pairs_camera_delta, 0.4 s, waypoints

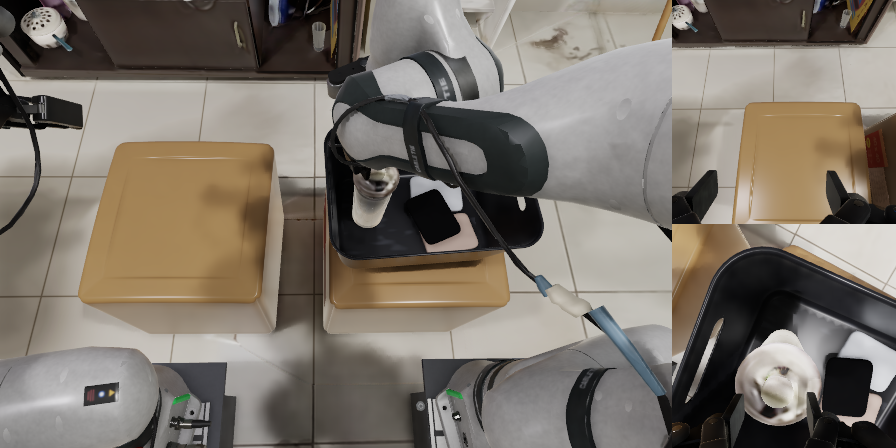R 75 -100 746, -3 41 91, 88 -43 22, 55. L -382 -134 560, -3 -9 100, 100 1 3, 89. Camera 862, 3 -39 -92

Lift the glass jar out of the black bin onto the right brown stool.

R: position x=-2 y=+6 z=+22 rotation rx=+1.3 ry=-0.2 rz=+0.2 grip=+1
